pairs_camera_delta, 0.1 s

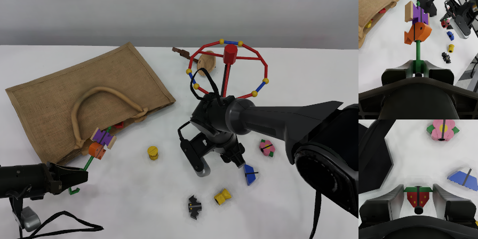R 119 70 734, 28 35 89, 48 75 -45, 43. L -213 120 632, 77 4 64, 63 7 -77, 17. Camera 698, -2 -54 -84

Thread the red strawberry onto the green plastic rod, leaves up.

R: position x=-24 y=-1 z=-7 rotation rx=+0.4 ry=-0.8 rz=+12.4 grip=-43 | L: position x=+0 y=+0 z=+0 rotation rx=+0.0 ry=+0.0 rz=+0.1 grip=-17
